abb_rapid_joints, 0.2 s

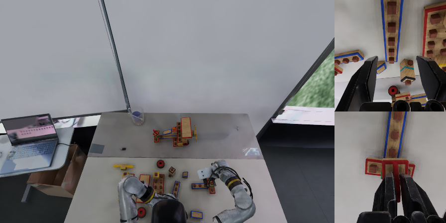R joints -107 -85 114 2 31 1 68, 271 -235 113, 1 11 -99, 99 14 2, 6. L joints -127 32 -105 -48 2 23 -54, 179 -13 114, 35 -13 -93, 30 96 -3, 43. Camera -67 -1 1086, 65 -1 -76, -3 -100 -2
T_ROB_R: MoveAbsJ [-106.7,-84.8,113.7,2.3,30.8,1.1,68.3], vmax, fine, tool0;
T_ROB_R: g_MoveTo 5.6;
T_ROB_L: MoveAbsJ [-127.5,32.1,-105.5,-47.7,2.4,22.8,-53.7], vmax, fine, tool0;
T_ROB_L: g_MoveTo 43.0;

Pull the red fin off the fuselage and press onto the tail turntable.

T_ROB_R: MoveAbsJ [-102.2,-85.5,114.9,6.8,33.4,1.1,65.1], vmax, fine, tool0;
T_ROB_R: g_MoveTo 0.0;
T_ROB_L: g_MoveTo 43.1;
